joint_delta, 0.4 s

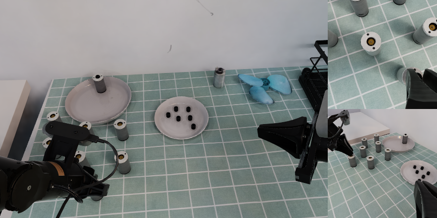R joints 4 82 -30 -78 -54 45, 297 -121 193, 50 81 -32, 85 -53 -1, 0. L joints -16 78 -33 -1 17 1, 286 208 77, 48 -16 -87, -32 -95 0, 11. Camera 18 36 566, 67 3 -74, -1 -100 -5

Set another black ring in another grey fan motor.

L499516506501488491494
